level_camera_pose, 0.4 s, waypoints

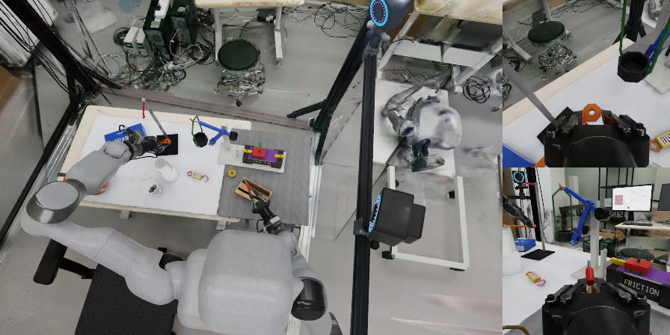R 10 1136 326, -49 24 84, 86 0 50, 14. L -398 1103 557, 37 75 55, 75 11 -65, 30. Camera 1294, 1 93 36, 100 -1 0
R502784332451524584586500550014 L401776389537575555575511435030

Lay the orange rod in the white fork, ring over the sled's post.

R502784332451524584586500550000 L440775374547569556568512428000
